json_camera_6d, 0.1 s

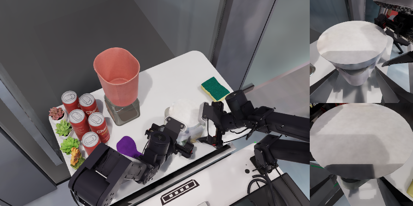R 167 90 1075, -70 24 67, 20 -84 51, 88. L 77 106 1054, 44 -38 81, 86 44 -26, 88. Camera 1035, 0 -53 -85
{"right": {"position": [0.167, 0.090, 1.075], "rotation": [-0.684, -0.492, -0.538, 0.198, -0.836, 0.513], "gripper": 0.088}, "left": {"position": [0.077, 0.106, 1.054], "rotation": [0.260, -0.814, -0.519, 0.858, 0.441, -0.262], "gripper": 0.088}}

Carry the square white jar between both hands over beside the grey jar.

{"right": {"position": [0.156, 0.094, 1.063], "rotation": [-0.649, -0.483, -0.588, 0.120, -0.828, 0.547], "gripper": 0.083}, "left": {"position": [0.102, 0.108, 1.040], "rotation": [0.253, -0.789, -0.560, 0.790, 0.503, -0.350], "gripper": 0.083}}
